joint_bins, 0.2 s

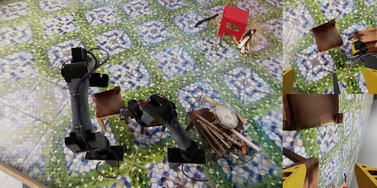R joints 52 134 51 46 22 -70, 338 105 374, 75 35 -56, 53 18 83, 65. L joints 12 77 98 -83 6 12, 276 270 748, 47 -1 -88, -3 -100 0, 93. Camera -183 43 1398, 52 -1 -85, 3 -100 3

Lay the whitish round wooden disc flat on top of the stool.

95 117 117 127 132 131 175 128 128 128 128 128 128 255
